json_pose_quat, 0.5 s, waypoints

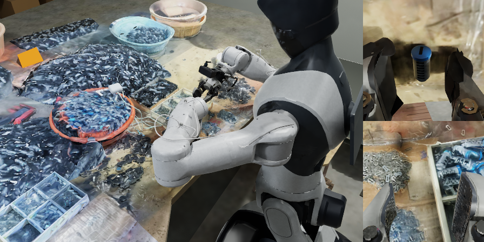R 392 -16 144, 22 84 -50, 97 -26 0, 45. L 305 179 3, 0 0 -100, -25 -97 0, 35. Camera -132 896 928, 42 -63 -65, -83 -56 1
{"right": {"position": [0.392, -0.016, 0.144], "rotation": [0.306, -0.687, -0.528, -0.395], "gripper": 0.045}, "left": {"position": [0.305, 0.179, 0.003], "rotation": [0.002, 0.992, -0.127, 0.000], "gripper": 0.035}}

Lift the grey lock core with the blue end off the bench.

{"right": {"position": [0.392, -0.016, 0.145], "rotation": [0.307, -0.687, -0.528, -0.395]}, "left": {"position": [0.305, 0.179, 0.004], "rotation": [0.000, 0.992, -0.129, -0.001], "gripper": 0.000}}
